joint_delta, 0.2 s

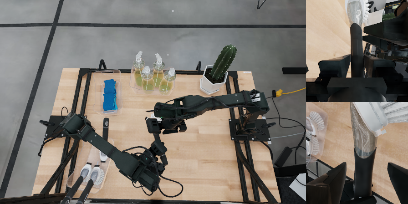R joints 5 107 94 -50 -11 84, -73 -4 195, -24 43 -87, 18 -86 -48, 48. L joints -32 123 105 -55 -59 27, -126 -10 181, 64 -59 -49, 27 -43 86, 28. Camera -291 27 1039, 40 0 -92, 2 -100 1

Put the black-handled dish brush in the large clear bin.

R495479504474496466501 L486493528388563284472
